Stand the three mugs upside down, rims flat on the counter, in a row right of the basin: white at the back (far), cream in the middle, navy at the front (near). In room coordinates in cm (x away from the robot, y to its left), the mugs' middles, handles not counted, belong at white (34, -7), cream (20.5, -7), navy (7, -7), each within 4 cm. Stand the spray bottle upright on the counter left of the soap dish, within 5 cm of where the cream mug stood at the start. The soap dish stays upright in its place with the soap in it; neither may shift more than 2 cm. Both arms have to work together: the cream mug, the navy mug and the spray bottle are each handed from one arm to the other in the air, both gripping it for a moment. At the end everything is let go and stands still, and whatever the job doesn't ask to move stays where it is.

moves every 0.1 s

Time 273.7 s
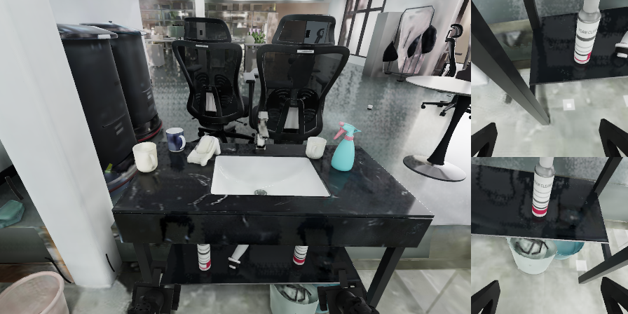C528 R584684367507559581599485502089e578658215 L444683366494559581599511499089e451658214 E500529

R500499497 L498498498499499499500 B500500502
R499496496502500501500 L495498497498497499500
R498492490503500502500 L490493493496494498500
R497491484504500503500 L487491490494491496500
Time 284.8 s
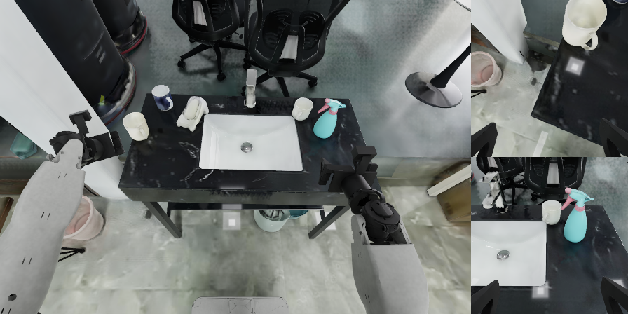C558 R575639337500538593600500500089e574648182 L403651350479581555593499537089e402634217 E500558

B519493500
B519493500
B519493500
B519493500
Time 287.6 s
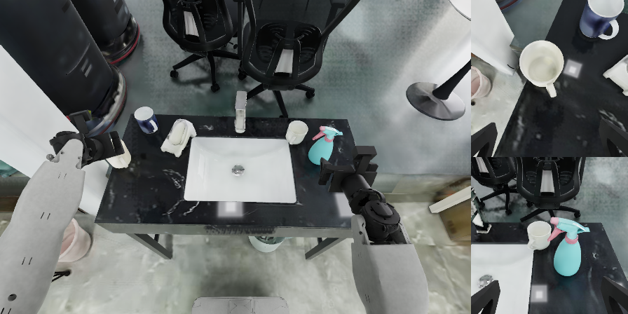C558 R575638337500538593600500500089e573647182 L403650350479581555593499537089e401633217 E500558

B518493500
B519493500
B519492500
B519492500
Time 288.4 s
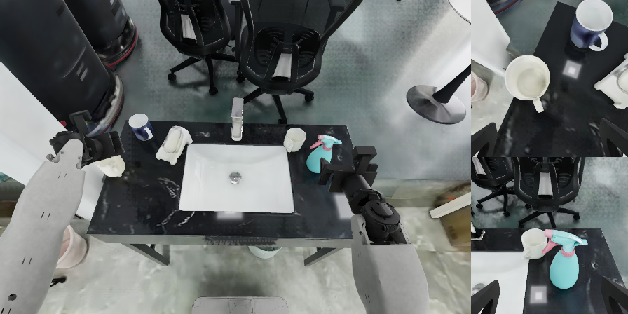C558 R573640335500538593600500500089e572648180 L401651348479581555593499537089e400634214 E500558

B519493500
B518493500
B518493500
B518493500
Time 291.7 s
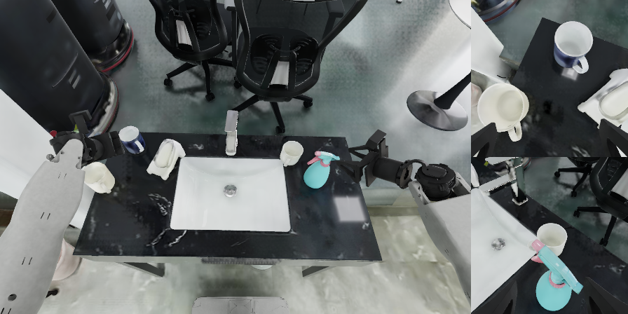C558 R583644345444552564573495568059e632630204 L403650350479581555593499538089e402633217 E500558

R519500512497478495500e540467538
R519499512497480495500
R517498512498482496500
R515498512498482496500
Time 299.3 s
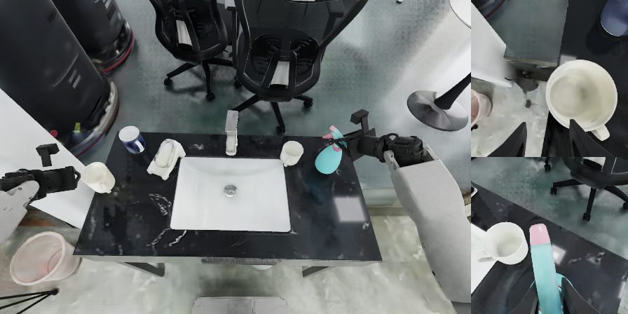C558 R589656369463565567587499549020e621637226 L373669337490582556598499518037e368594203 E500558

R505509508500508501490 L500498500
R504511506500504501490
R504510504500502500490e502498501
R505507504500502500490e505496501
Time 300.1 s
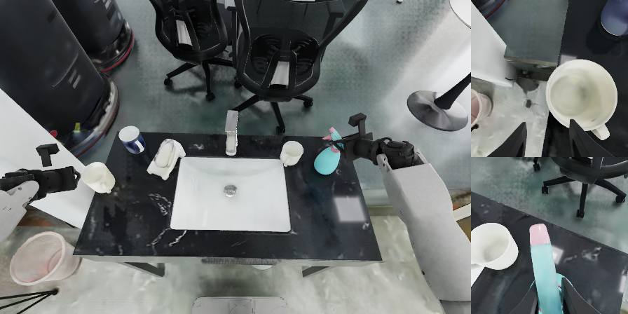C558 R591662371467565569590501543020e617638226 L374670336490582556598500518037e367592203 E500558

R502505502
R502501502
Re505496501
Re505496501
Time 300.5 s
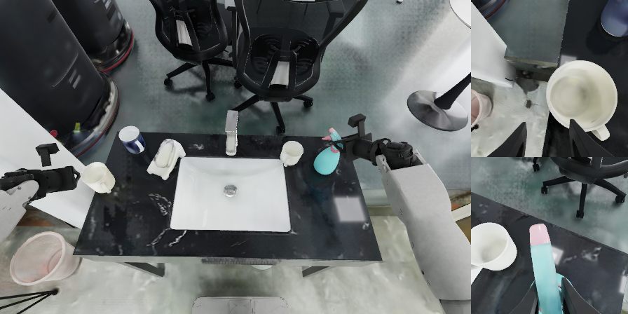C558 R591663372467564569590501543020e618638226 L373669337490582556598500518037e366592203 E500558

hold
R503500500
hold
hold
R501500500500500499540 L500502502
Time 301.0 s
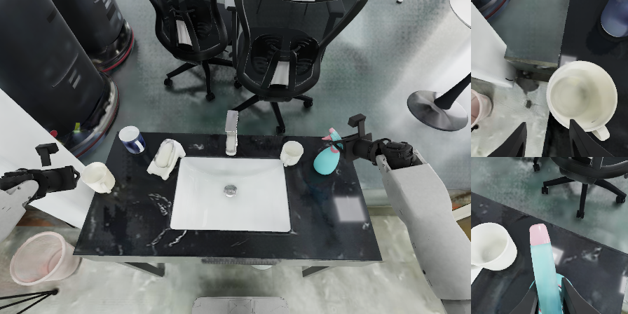C558 R591663372467564569590501543022e618638226 L374670337490582556598500518037e367592204 E500558

R501499500500500499540 L500504504
R500499500500500500535 L500510509
R500498500500500500515 L497511516
R500497499 L498515519
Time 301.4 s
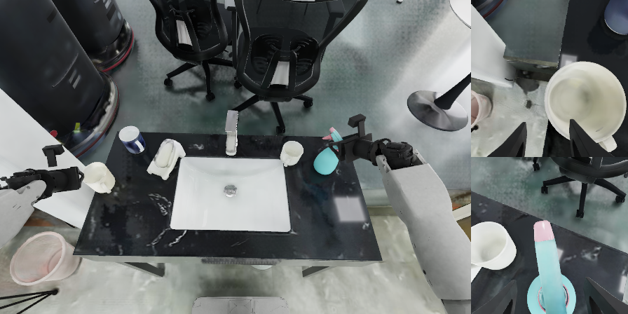C558 R591663372467565569590500543059e619638226 L374675339490582556598500517037e368595207 E500558

R500497499 L499516520
R503492493 L499515519
R506486487e515492488 L499515518
R508481480e520490482 L499510514
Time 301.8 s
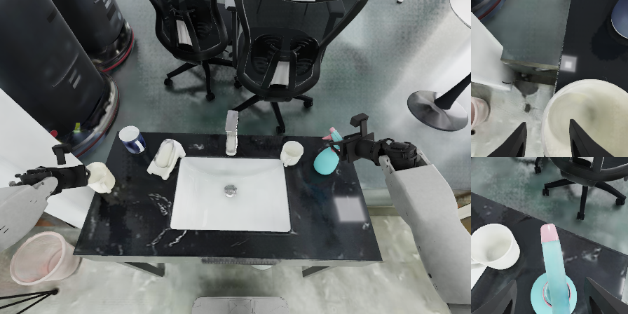C558 R591660369466564569590500544059e621637224 L373682345490582556598500517037e372602212 E500558

R512483479 L499507510
R509485482 L500505507
R503489485 L499504505
R502492487 L501502503501501499462
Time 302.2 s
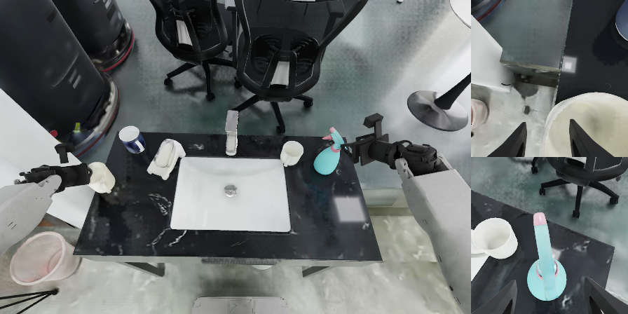C558 R596654363468564570590499543059e626634219 L373684348491582557598499517030e374605214 E500558

R502493489e513491491 L501500501501501500462
R502494491e514490492 L500500500500500500477
R504493493 L500500500500500500490
R503493494 L500499500500500500490
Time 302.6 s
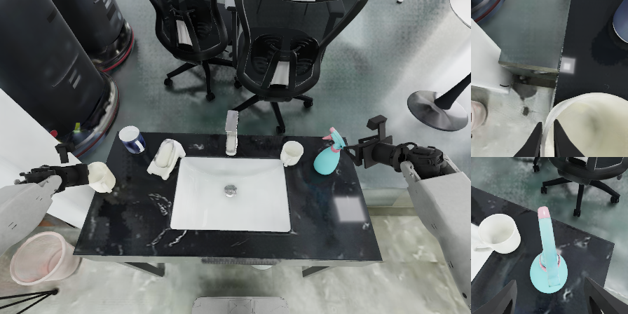C558 R597652360467564569590499543059e630632216 L373684348491581557599499517010e374605214 E500558

R501494493 L500500499500500500490
R500495492e512491494
R501496494e514489495 Le497495502
R502497497 Le497495502
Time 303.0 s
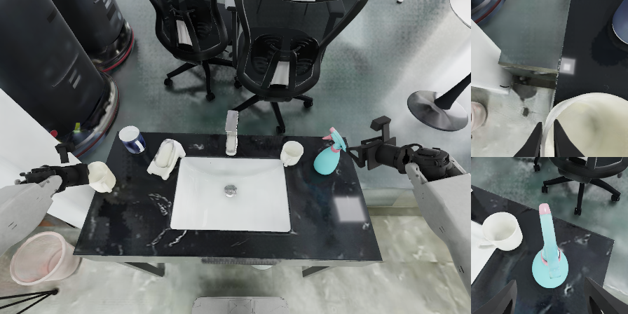C558 R598651358467565569590500543059e633630215 L373684348491581558599499517010e374605214 E500558

R500498499
R498498499
R497498499
R497498499
R498499499
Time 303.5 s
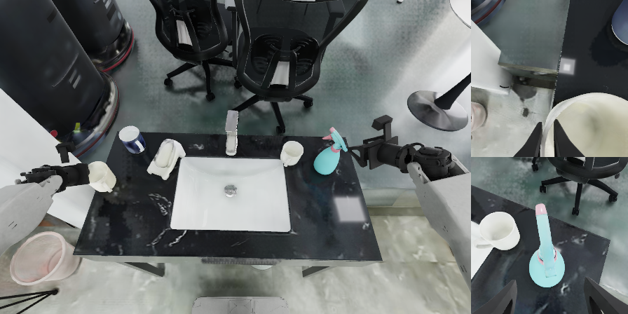C558 R599650358468565569590499543059e634629215 L373684349491581558599499517010e374604214 E500558

hold
hold
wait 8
R498498499499501502530 L501494500
R495498498499501503530 L501490500
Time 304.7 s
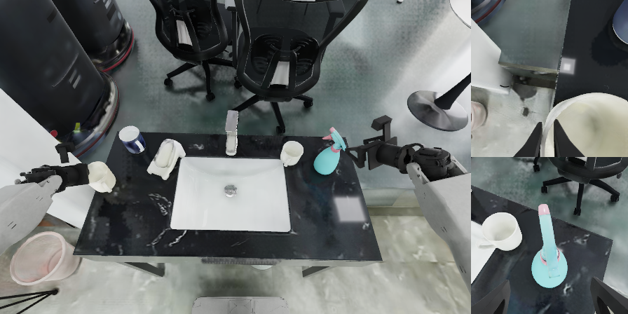C558 R597650358467564569590501543079e633630215 L373684348491581557599499517010e373604214 E500558

R489498497498501506518 L505481500
R486499495496502508500e497501500 L511471501500500498490
R483498495495502511500e497501500 L519465502501501495490
R482496494495502511500 L522464502502501494490
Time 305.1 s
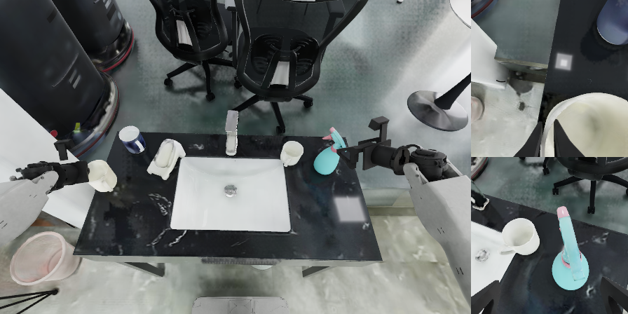C558 R591650356460563566590515540088e631631214 L378676347494583556598496517010e371601212 E500558

R485497495496502509500 L519469501502500495490
R481498495496501510500e494503500 L523474499501500492490
R481499494495501511500e499500500 L528476497500501490490e493487497
R485498495495502510500 L532474498501501489490e492485498
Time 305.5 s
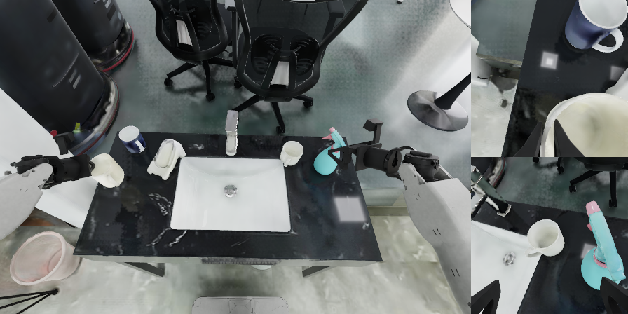C558 R583650354451561563587531537088e627634214 L388668345504583556597484517010e370598211 E500558

R482497494494502511500 L530472501502501489490
R475497493494503514500e487507498 L529472502502500488490
R480497495496502511500e500499498 L522480502502500491490
R481499493495501510500 L525485501501501491490
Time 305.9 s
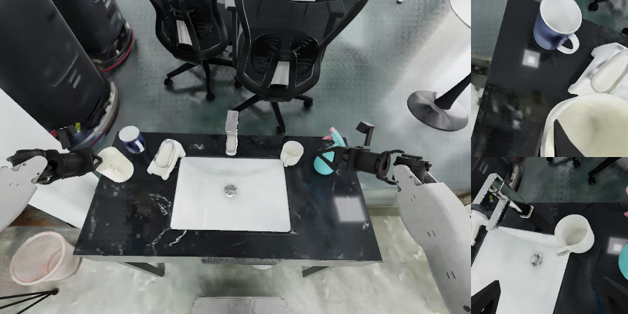C558 R574649350443557559581549531088e623637213 L398659346515581557594471517010e368596210 E500558

R482497493494503513500 L532486500501500488490e499496501
R475495493493503517500e483508496 L539487501501500486490e500499502
R465499489492502518500e486506495 L538488502502501487490
R470500489492502516500 L536489505502501487490
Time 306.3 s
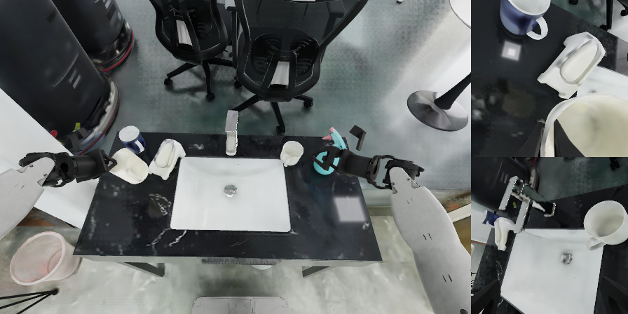C558 R564648347433549556569569522088e617640211 L411659344528578556588456517010e369598210 E500558

R476497492493503515500 L539488507503500486490
R471496493493503517500e482506493 L542490506502500485490
R470497491493503517500e489503492 L542491505502500485490
R473499490493502516500 L541491505502501486490e510513504
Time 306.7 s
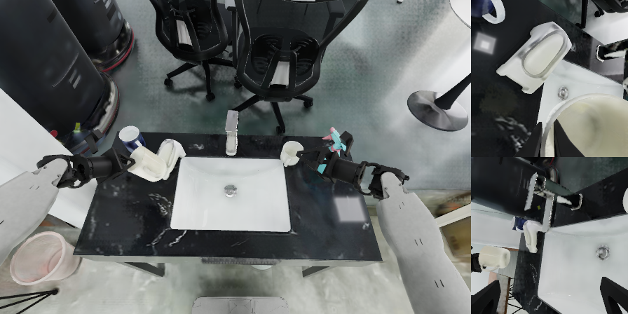C558 R552647343425538554551585512088e609643208 L426659344541572556579441517010e374605210 E500558

R476498492493503516500 L540489506503501486490e510512505
R472497493493503517500e491501492 L538488506503500486490
R470498491492503517500e500498492 L536486508503499486490
R475501489492502515500 L541489505502500485490
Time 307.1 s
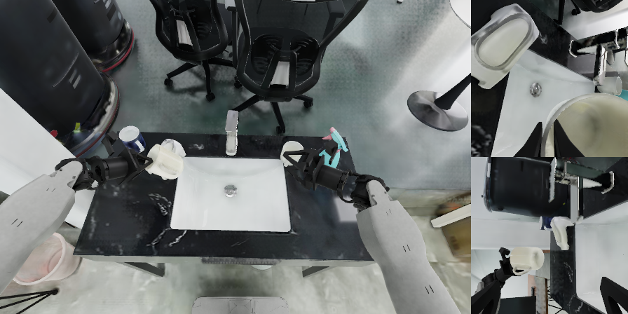C558 R540646340419524554529596500088e604645205 L440658345553564556568429517010e379611211 E500558

R480499493493504515500 L542490504502500485490
R475498493493503516500e498499493 L541489505502500486490
R472499491493502515500e504497495 L540488506502500486490
R481502492494501511500 L539487507503500485490
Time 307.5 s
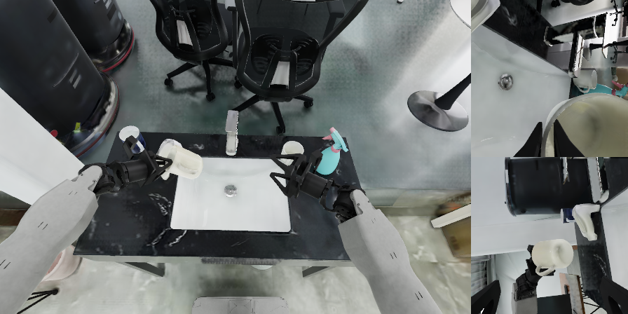C558 R529645336417512554508599490088e602645202 L455658345563554556555418516010e386620212 E500558

R491500499495503509500 L538488507503499485490
R493499499497502506500e503498499 L538490506502499485490
R497499499e512495502 L539490505501500485490
L539489505501500485490
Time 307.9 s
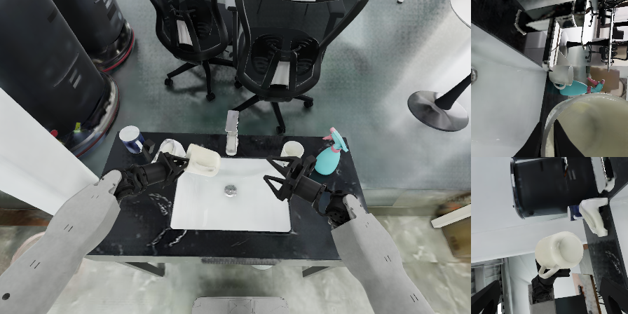C558 R525645334417508555500599485088e602645200 L470658345572542556540410516010e395627213 E500558

R507499503 L538488506502499486490
R503499502 L537487506502499485490
R501499502e510496504 L538488505502500485490
R501498501e512495504 L538489505502500485490
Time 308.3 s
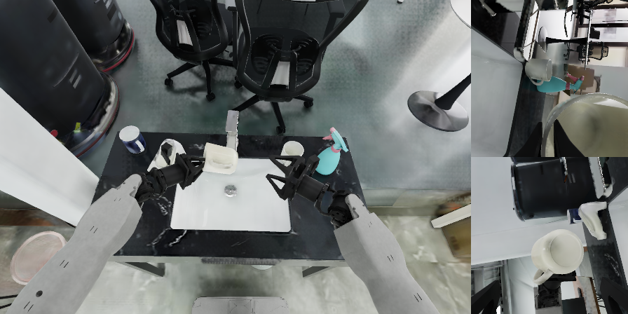C558 R527645335418508556500599486088e604645201 L484657346578528556524404515010e404634213 E500558

R502499501 L535489505502499486490e533518501
L523488505502499490490e525513500
L519489504502499492490
L516490504502500492490
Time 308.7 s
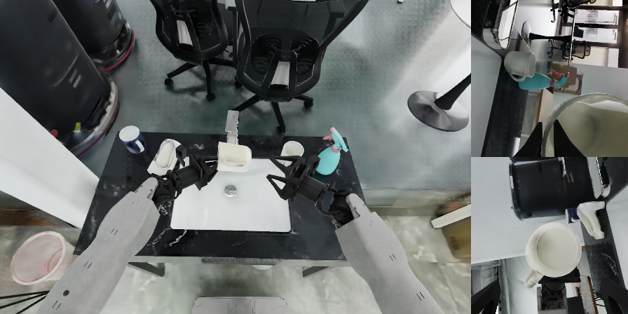C558 R527645335418509556501599486088e606644201 L494656346580518557512402515010e413639214 E500558

L515491504501500493490
Re507496502 L515490504501500494490
Re507496502 L513488504502499494490
L509489504502499494490
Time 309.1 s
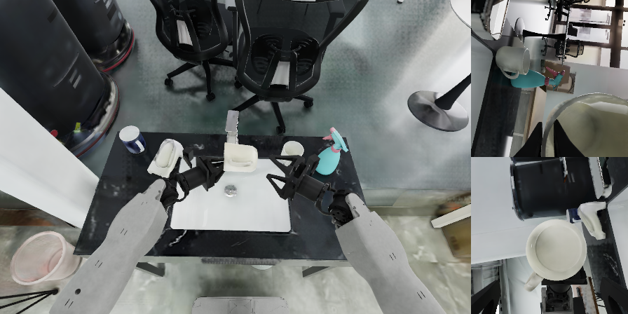C558 R527645335418508556500599486088e607644202 L499657346581514556506401515010e417641214 E500558

L507489504502499495490
L507490504501500496490
L508490504501500495490
L508489505502499495490
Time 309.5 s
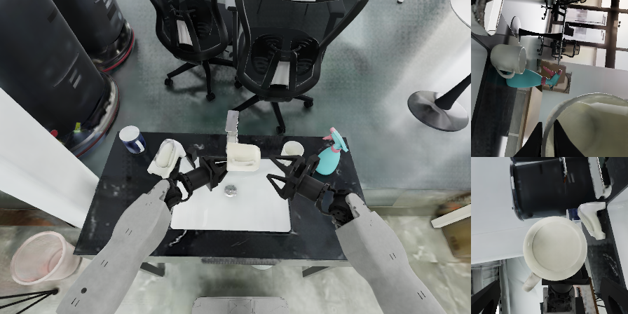C558 R527645335418508556500599486088e607644202 L502657347582511557503401515010e419642214 E500558

L505489504502499496490
L502490503502500497490
L500491503
L499490504
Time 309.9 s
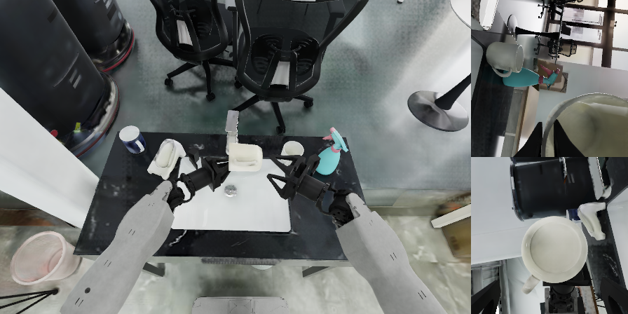C558 R527645336418508556500599486088e607643202 L503657347582510556501401515010e421643214 E500558

L499489504
L499489504
L499491504
L500493502
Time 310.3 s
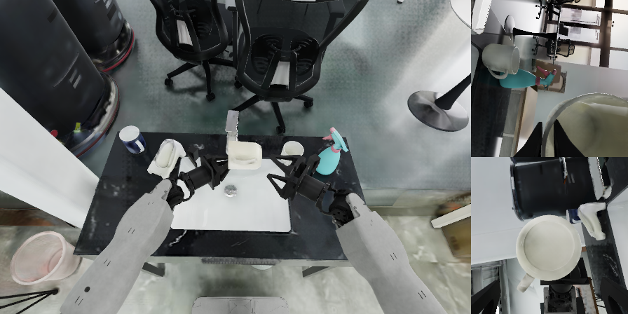C558 R527645336418508556500599486088e607643202 L503655348582508557500401514010e421643215 E500558

L500496500
L500498500
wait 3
R498498502
R495498504
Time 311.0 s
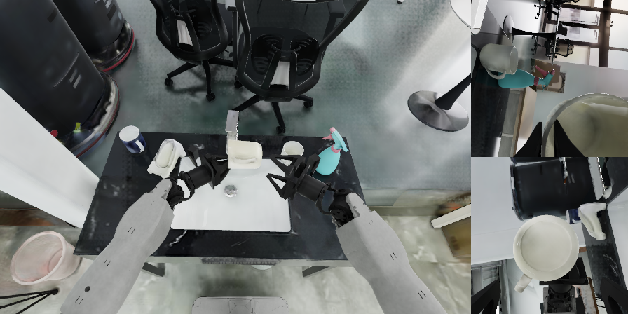C558 R527645336418508556500599486088e607644203 L503654348582507557500401513010e421643215 E500558

R489497508
R485497512
R481497514
R481497514
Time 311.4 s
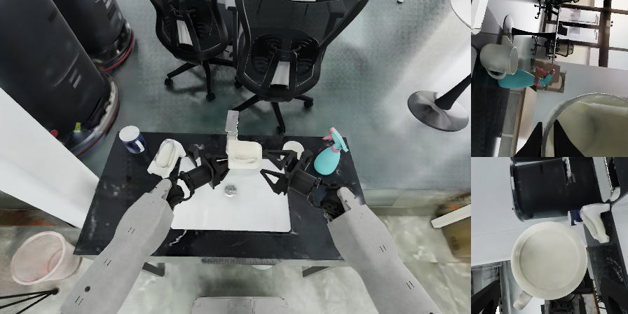C558 R522645340418508556500599486088e604645207 L503655348582507557500401513010e421643215 E500558

R487497510
R490498508
R490500508
R489501507
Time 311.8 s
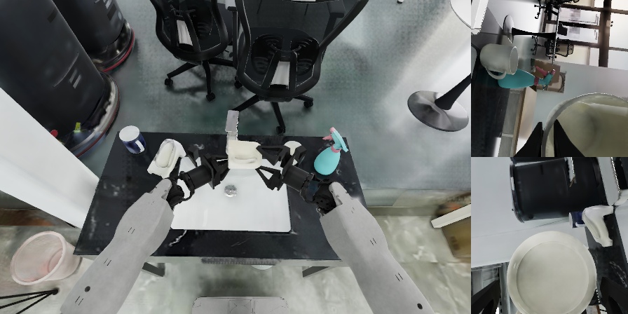C558 R518645343418508556500599486088e600646211 L503655348582507557500401513010e421643215 E500558

R490498506
R493498505
R494500505
R493500505
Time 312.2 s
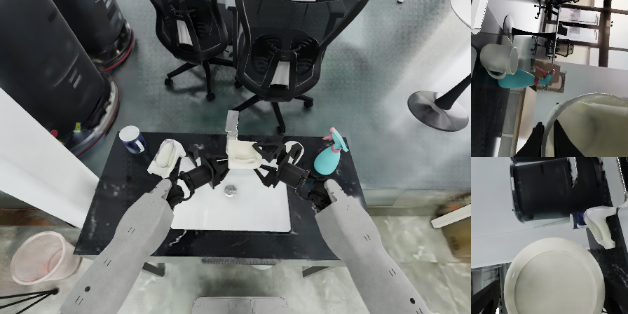C558 R515645345418508556500599486088e598647213 L503655348582507557500401513010e421643215 E500558

R492500504
R494499503500500500460
R497499501500500500460
R499499500500500500460
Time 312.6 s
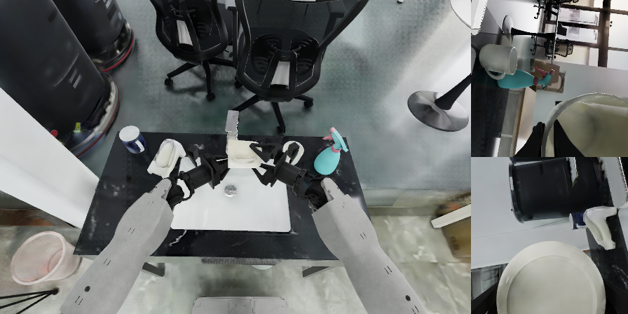C558 R514645346418508556500599486080e597647214 L503654348582507557499401513010e421643215 E500558

R499499500500500499460
R499498500500500500460
R499498500
R499498500
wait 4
L500499500499500501528
L500499500499500501528
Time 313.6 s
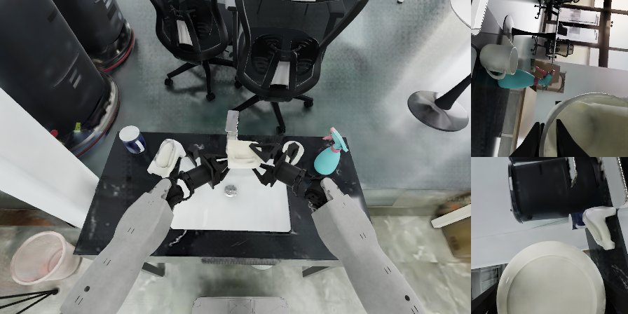C558 R513646346418509556501599486080e597647214 L503654348582508557500401514024e421643215 E500558

L500498500500500500523
R500497500 L499500500500499500505
R500496500
R500496500 L498500499
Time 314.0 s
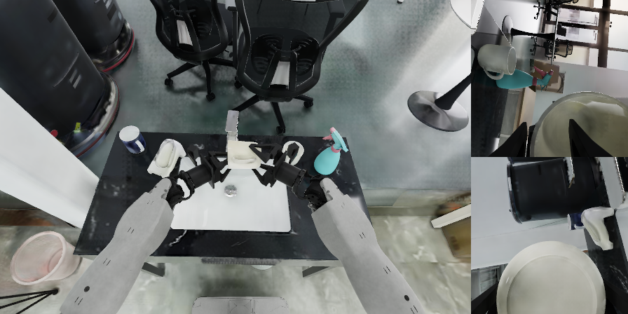C558 R513646346418509556501599485080e597647214 L503654348582507557499401513037e421643215 E500558

R500497500 L494499496
R500497500 L491499493
R502499500501500498490 L484499489
R504500500501500497490 L478500486
